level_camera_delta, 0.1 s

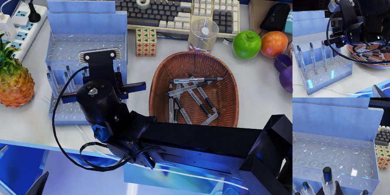R -77 560 437, -19 27 94, 98 -1 20, 9. L -195 539 211, 52 2 85, 85 1 -52, 88. Camera 724, 3 83 55, 100 -4 0

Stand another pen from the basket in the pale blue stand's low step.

R500519500499500501491 L500500500
